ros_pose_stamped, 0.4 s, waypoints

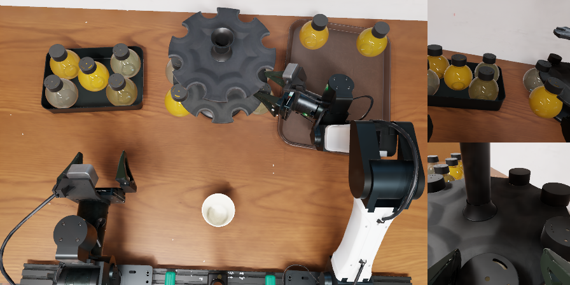R 467 -96 116, 46 88 -12, 89 -46 0, 60. L 243 252 193, 100 1 -8, 2 -99 16, 93. Camera 37 26 905, 33 0 -94, 3 -100 2
right_pose: {position: {x: 0.4673, y: -0.0956, z: 0.1159}, orientation: {x: -0.640, y: -0.387, z: -0.567, w: 0.345}}
right_gripper: {position: 0.0597}
left_pose: {position: {x: 0.2428, y: 0.2523, z: 0.1926}, orientation: {x: 0.732, y: 0.062, z: 0.676, w: 0.052}}
left_gripper: {position: 0.0928}

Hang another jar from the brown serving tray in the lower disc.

right_pose: {position: {x: 0.4641, y: -0.1031, z: 0.1135}, orientation: {x: -0.622, y: -0.409, z: -0.563, w: 0.358}}
left_pose: {position: {x: 0.2428, y: 0.2523, z: 0.1928}, orientation: {x: 0.732, y: 0.062, z: 0.676, w: 0.052}}
